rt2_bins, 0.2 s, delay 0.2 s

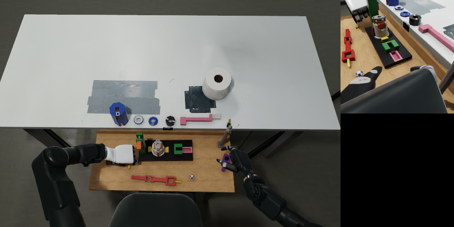R 415 -240 65, 36 83 -43, 92 -40 0, 44, tips -16 81 195, -9 138 188, -19 101 133, -40 110 125, -61 122 120. L 379 174 -48, -43 -9 -90, 17 -99 1, 32, tips 61 92 162, 53 158 157, 50 112 118, 72 114 107, 94 120 97. Camera 77 -37 1145, 44 2 -90, 5 -100 0

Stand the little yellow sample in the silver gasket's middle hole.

0 128 128 128 128 128 128 124 128 128 128 128 128 128 128 128 128 128 128 128 128 128 128 129 129 124 128 128 128 178 128 128 128 128 128 128 128 128 128 128 128 128 128 128 128
